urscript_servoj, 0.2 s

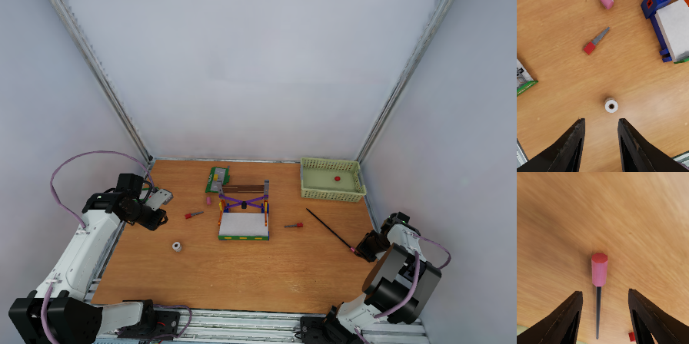R joints -37 97 62 -53 -14 99, 259 -451 53, 16 18 -97, -70 72 2, 41. L joints 3 78 74 -68 10 26, 288 290 201, 31 -15 -94, -42 -91 1, 30. Camera -51 -64 895, 63 2 -77, 3 -100 0
servoj([-0.6478, 1.6945, 1.0739, -0.9199, -0.2375, 1.7225]) # right
rq_move(143) # right
servoj([0.0512, 1.3547, 1.2942, -1.1941, 0.1714, 0.4586]) # left
rq_move(171) # left

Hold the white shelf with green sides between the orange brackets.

servoj([-0.6521, 1.6907, 1.0659, -0.8915, -0.2331, 1.7512]) # right
rq_move(140) # right
